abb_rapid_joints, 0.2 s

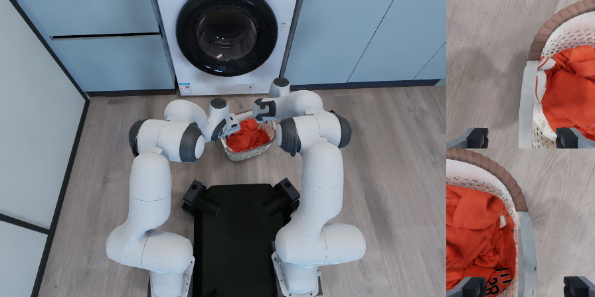R joints 0 50 1 -94 -1 144 26, 672 -236 173, -1 0 -100, 35 -94 -1, 62. L joints -12 43 -8 -110 11 151 -3, 571 36 167, -1 0 -100, 35 -94 0, 55. Camera -114 19 1321, 48 1 -88, -3 -100 -2
T_ROB_R: MoveAbsJ [0.3,49.7,0.8,-94.4,-0.9,143.6,26.2], vmax, fine, tool0;
T_ROB_R: g_MoveTo 61.5;
T_ROB_L: MoveAbsJ [-12.0,42.9,-8.1,-109.9,11.2,151.4,-3.1], vmax, fine, tool0;
T_ROB_L: g_MoveTo 55.2;

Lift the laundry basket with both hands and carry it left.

T_ROB_R: MoveAbsJ [0.5,51.8,0.5,-92.6,-1.0,144.3,26.7], vmax, fine, tool0;
T_ROB_R: g_MoveTo 56.9;
T_ROB_L: MoveAbsJ [-12.3,44.6,-7.8,-108.4,11.3,152.1,-3.1], vmax, fine, tool0;
T_ROB_L: g_MoveTo 47.1;
